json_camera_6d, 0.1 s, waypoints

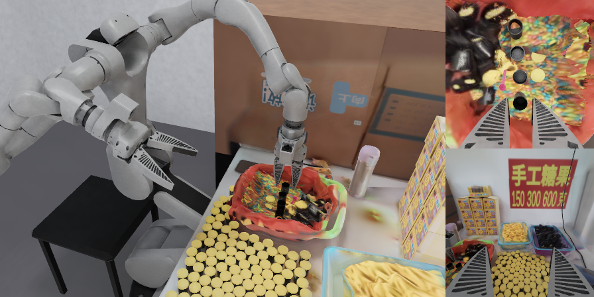R -95 45 853, 87 49 -4, -34 54 -77, 119. L 220 122 1279, 0 83 56, -94 -19 27, 46. Camera 896, 0 -83 -56
{"right": {"position": [-0.095, 0.045, 0.853], "rotation": [0.357, -0.687, -0.633, -0.336, 0.537, -0.774], "gripper": 0.119}, "left": {"position": [0.220, 0.122, 1.279], "rotation": [-0.333, 0.528, -0.781, -0.943, -0.190, 0.274], "gripper": 0.046}}

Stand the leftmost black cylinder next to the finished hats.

{"right": {"position": [-0.095, 0.045, 0.853], "rotation": [0.357, -0.687, -0.633, -0.336, 0.537, -0.774], "gripper": 0.119}, "left": {"position": [0.219, 0.134, 1.285], "rotation": [-0.337, 0.529, -0.779, -0.942, -0.195, 0.275], "gripper": 0.036}}
